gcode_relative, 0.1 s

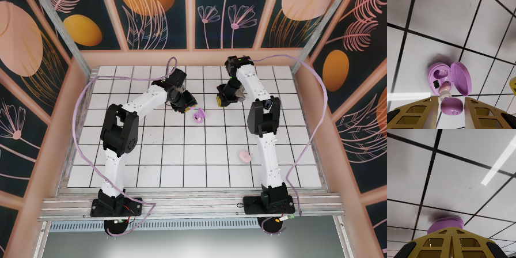R 449 -137 79, -14 36 -92, -94 -34 1, 0. L 429 4 96, 22 -49 -85, 29 -80 53, 20. Camera -164 1 953, 48 -1 -88, -2 -100 0

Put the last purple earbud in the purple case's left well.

T2 G91 G1 X0.4 Y0.1 Z0.0 A-0.1 B0.0 C0.3 S16.1
